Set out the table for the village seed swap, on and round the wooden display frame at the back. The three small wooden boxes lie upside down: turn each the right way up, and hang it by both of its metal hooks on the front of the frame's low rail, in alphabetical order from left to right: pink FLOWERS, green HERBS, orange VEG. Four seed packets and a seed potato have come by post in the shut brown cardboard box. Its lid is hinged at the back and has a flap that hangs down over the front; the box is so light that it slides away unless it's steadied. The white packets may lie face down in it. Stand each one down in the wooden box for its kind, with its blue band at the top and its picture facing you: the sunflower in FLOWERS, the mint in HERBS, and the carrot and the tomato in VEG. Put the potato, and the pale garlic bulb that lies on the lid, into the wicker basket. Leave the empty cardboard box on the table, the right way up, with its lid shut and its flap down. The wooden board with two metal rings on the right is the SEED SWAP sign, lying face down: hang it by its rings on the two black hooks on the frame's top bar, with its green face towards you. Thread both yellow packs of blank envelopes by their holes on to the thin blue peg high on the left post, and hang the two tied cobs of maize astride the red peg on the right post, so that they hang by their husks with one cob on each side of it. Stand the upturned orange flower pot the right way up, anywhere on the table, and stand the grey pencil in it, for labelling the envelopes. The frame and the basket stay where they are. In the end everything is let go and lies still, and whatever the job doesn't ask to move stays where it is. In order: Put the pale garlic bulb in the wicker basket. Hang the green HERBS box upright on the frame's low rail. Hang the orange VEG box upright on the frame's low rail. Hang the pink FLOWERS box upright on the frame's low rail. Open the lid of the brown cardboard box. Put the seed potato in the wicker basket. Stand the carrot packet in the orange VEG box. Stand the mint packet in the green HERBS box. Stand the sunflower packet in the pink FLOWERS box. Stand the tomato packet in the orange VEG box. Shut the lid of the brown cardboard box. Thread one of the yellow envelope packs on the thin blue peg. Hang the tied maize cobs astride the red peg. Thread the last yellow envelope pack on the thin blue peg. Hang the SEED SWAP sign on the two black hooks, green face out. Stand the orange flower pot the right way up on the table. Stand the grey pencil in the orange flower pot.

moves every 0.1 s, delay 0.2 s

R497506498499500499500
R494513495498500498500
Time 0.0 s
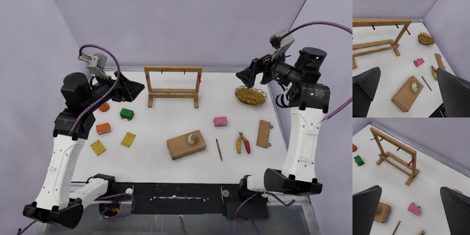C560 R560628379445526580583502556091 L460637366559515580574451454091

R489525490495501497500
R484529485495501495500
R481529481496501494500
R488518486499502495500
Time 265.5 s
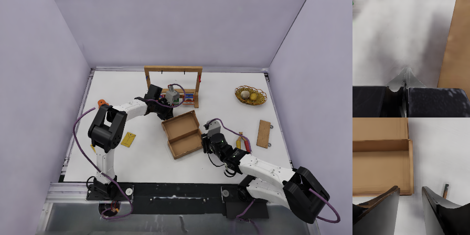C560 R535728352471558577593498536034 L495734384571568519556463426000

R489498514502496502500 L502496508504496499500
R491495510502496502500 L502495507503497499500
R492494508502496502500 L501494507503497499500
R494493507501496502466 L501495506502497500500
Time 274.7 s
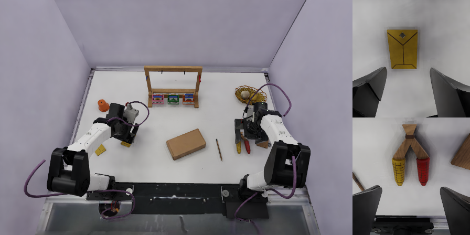C560 R585728350501598518600499497090 L435731355514593534593499463071

L497499496
L499498498
L500497501
L501497503
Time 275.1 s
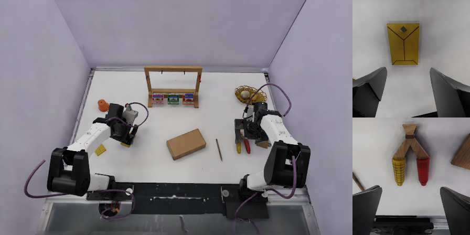C560 R585728350501598518600499497090 L434732353513594531593499462071

L501497504
L500497504
L500498503
L500499502
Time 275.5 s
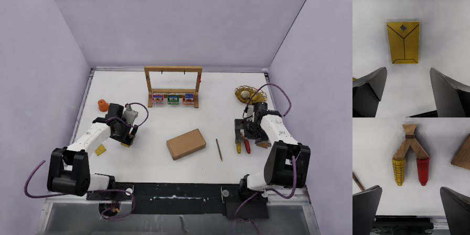C560 R585728350501598518600499497090 L434732352513594531592499462071

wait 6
L500503505
L500506508501498500500
L500512511
L500516512
L501517511
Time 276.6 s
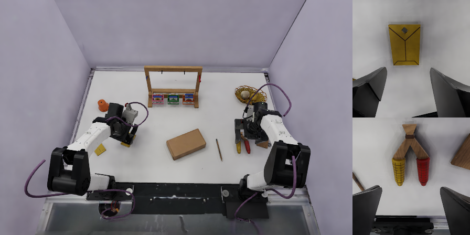C560 R585728350501598518600499497090 L434732354513594532593500462071

L501512508
L501511505
L501511503
L501514502
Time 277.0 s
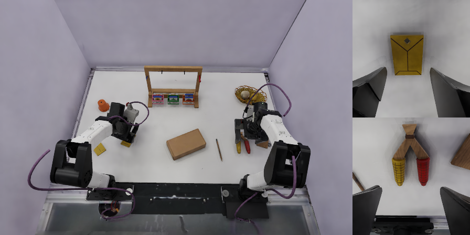C560 R585728350501598518600499497090 L434735357513594532593500462071

L501516500
L501515498
L501515497
L501515495
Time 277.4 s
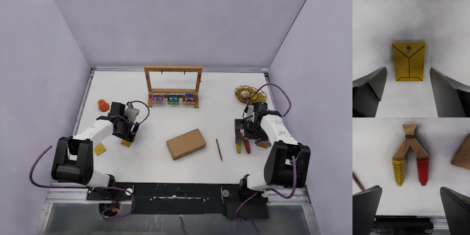C560 R585728350501598518600499497090 L434737359514593534593500462071

L501514493497499500500
L501513492496499500500
L501511491497499500500
L501511491497499500500
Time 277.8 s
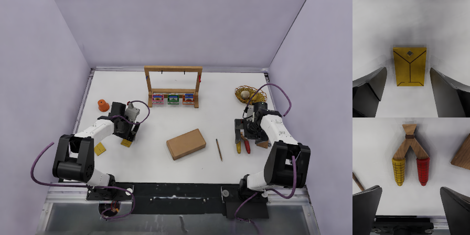C560 R585728350501598518600499497090 L434738361514593535593500462071

L500510491497499500500
L500510491497499500500
L501509491497499500500
L501506494
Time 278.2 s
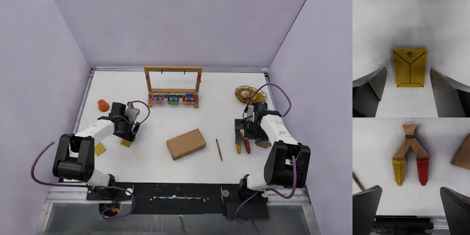C560 R585728350501598518600499497090 L434739360514593534593500463071

L501502498
hold
hold
hold
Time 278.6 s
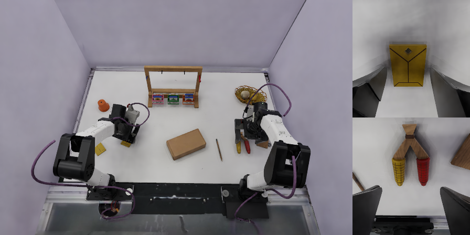C560 R585728350501598518600499497090 L434741358513594532593499464071

L500500500500500500466
L500500500500500500466
L500500500500500500475
L500500500500500500488
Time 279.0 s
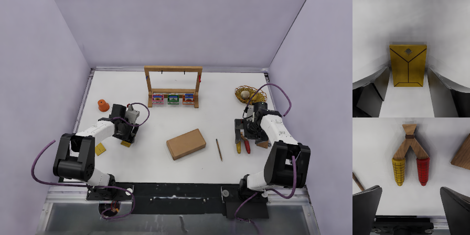C560 R585728350501598518600499497090 L434741358513594532593499464056

L500500500500500500488
L500500500500500500488
L500492499
L499484498
L503471505505499499490
L506458512510497498490
L513452526519495497490
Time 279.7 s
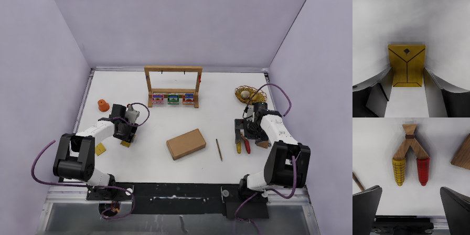C560 R585728350501598518600499497090 L434741358513594532593499464049

L518452534524494496490
L521457538526493495490
L520458543529492494490
L519457546531491494490
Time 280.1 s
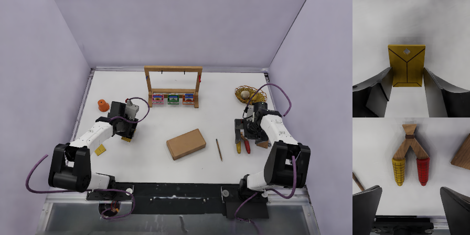C560 R585728350501598518600499497090 L437730363513588545595502468049

L519455547533490493490
L520455546533490493490
L519454546533490493490
L519451546534490493490
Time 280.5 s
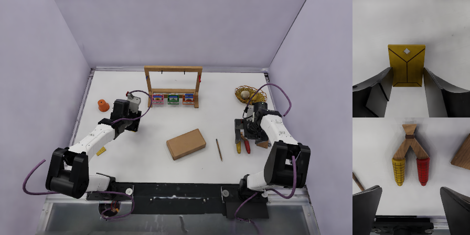C560 R585728350501598518600499497090 L443722373513574566597505475049

L518450546535490493490
L518452546534489493490
L518454545534489492490
L517452545534489492490
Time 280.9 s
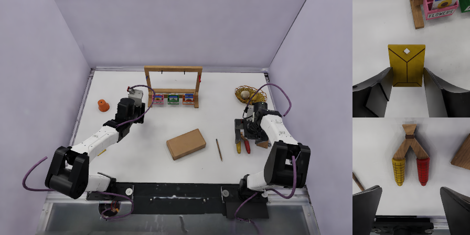C560 R585728350501598518600499497090 L449712384511553584598506483049

L517448544535489491490
L516446543535490491490
L516444543535490491490
L511449538529492493490
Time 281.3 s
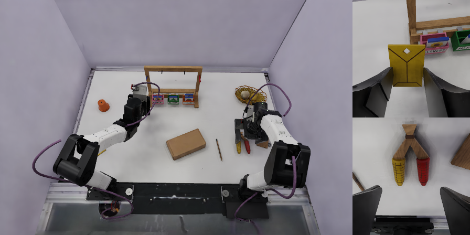C560 R585728350501598518600499497090 L455707395506531595600505492049

L507452532524494494490
L503459524518496495490
L501466519514498496490
L501473517511499498490
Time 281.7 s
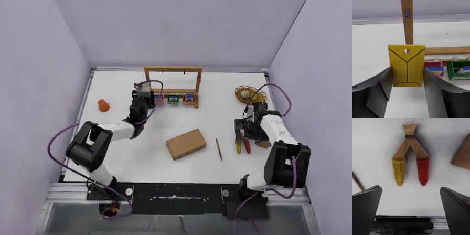C560 R585728350501598518600499497090 L458702405501513599600502499049

L501478515509499499490
L501480515508499499490
L500481515508499499490
L499480513507499499490
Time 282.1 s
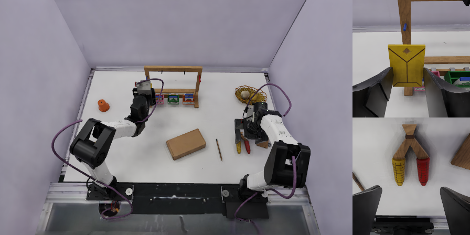C560 R585728350501598518600499497090 L460700408501508600600500499049

L498479511507499499490
L499478508507500499490
L499479507507500499490
L499480507506500499490
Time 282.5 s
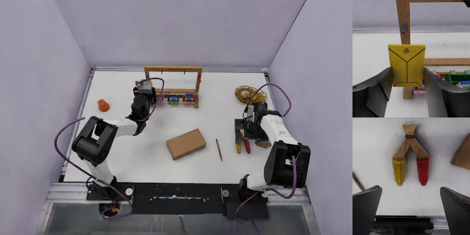C560 R585728350501598518600499497090 L460701410500507600600500500049

L499480507506500499490
L499482506506500499490
L500487504504500499490
L501493501
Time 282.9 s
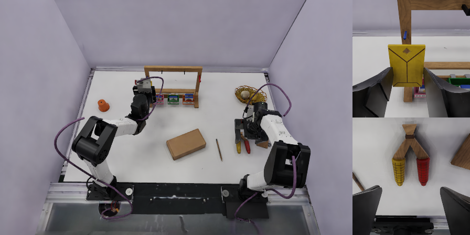C560 R585728350501598518600499497090 L459698411500505600600499500049

L501497500
hold
hold
hold
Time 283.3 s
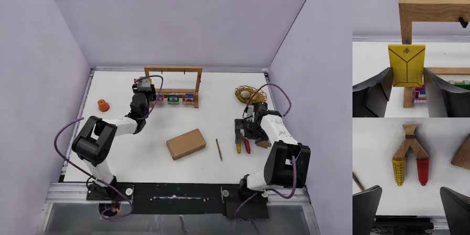C560 R585728350501598518600499497090 L459696412499501600600499501049

L500500500
L499500501
hold
L499500502
L498500502
L498501502
L498502502
L499503502
L499503501
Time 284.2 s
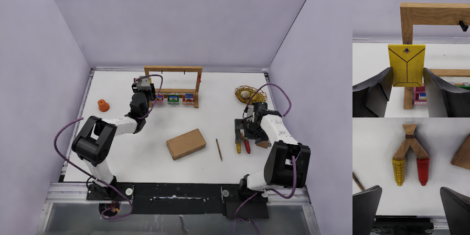C560 R585728350501598518600499497090 L459695412499501600600499501049

L500504501
L500505500
L500505500
L500505500
L500504500
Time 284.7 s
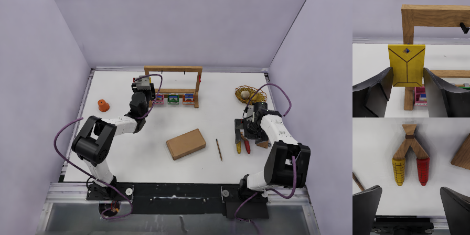C560 R585728350501598518600499497090 L459694413499500600600498501049

L500504500
L500503500
L500502500
hold
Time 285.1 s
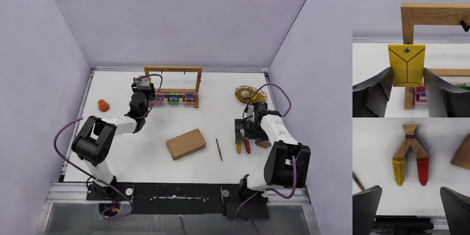C560 R585728350501598518600499497090 L459695413500501600600499500049

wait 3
L500501501
hold
hold
L500502501
L500502501
hold
hold
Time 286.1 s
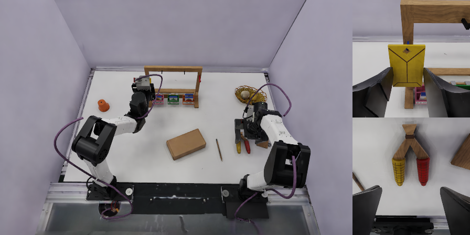C560 R585728350501598518600499497090 L459696413500502600600499500049

L500498501
L500497501
L500497501
L500497501
L500498500
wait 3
